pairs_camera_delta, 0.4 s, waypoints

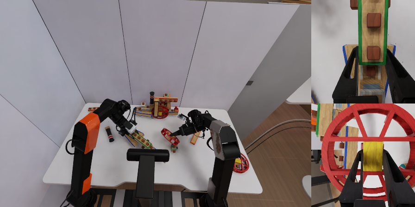R 97 194 779, -88 38 28, 38 22 90, 24. L -121 188 759, 54 72 44, -60 70 -39, 31. Camera 808, 4 -69 -72

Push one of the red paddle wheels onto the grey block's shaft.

R: position x=-48 y=-15 z=-3 rotation rx=-11.2 ry=-4.9 rz=+1.5 grip=-24 | L: position x=+1 y=-11 z=-9 rotation rx=+1.8 ry=+1.7 rz=-1.2 grip=-31
